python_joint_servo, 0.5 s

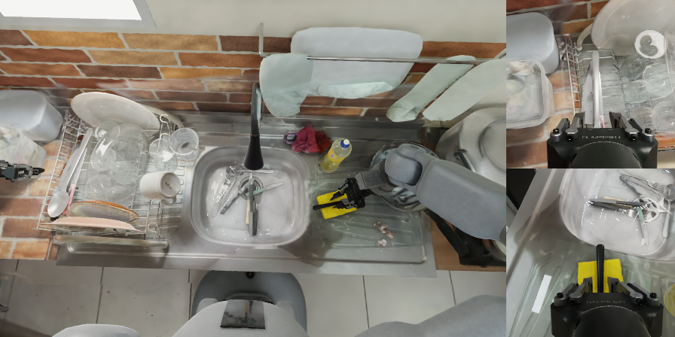R joints -125 -37 53 100 42 6 -49, 362 -265 165, -15 38 -91, 96 26 -5, 24. L joints 77 57 13 -95 -114 23 40, 391 565 369, 32 -5 -95, -15 -99 0, 40. Camera 178 -13 1127, 29 1 -96, 3 -100 0
right.servo_j([-2.190, -0.650, 0.928, 1.740, 0.729, 0.099, -0.861])
right.gripper.move(0.024)
left.servo_j([1.352, 0.996, 0.229, -1.657, -1.982, 0.396, 0.690])
left.gripper.move(0.040)

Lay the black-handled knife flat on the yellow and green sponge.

right.servo_j([-1.899, -0.517, 0.890, 1.837, 0.730, 0.030, -1.082])
right.gripper.move(0.035)
